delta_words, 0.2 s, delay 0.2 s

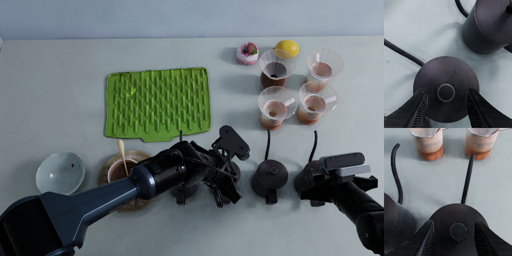R 268 744 248, -10 71 69, 99 0 14, 39. L 40 748 253, 33 91 25, 60 0 -80, 40. Camera 862, -4 90 44, 100 4 0

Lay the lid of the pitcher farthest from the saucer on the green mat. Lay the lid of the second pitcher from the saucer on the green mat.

R right 1 down 6 away 8 tipaway 1 cw 1 tipleft 1 open 1 L right 7 down 3 away 6 cw 2 tipright 1
